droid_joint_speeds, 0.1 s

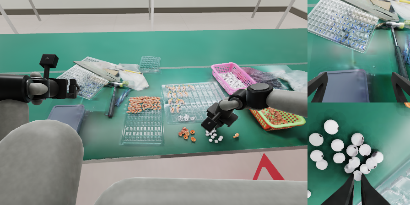R joints -44 59 -64 -104 -31 -3 -65, 444 -209 10, -1 0 -100, 76 66 -1, 9. L joints 12 33 39 -138 28 79 -21, 500 397 162, 75 1 -66, 0 -100 -1, 89. Torso joints 559. Base. Camera 67 57 556, 68 0 -73, 2 -100 1

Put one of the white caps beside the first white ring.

[-0.12, 0.01, 0.00, -0.18, 0.23, 0.28, -0.19, 0.93, 0.00, 0.00, 0.00, 0.00, 0.00, 0.00, 0.00, 0.01, 0.000, 0.000, 0.000, 0.00]
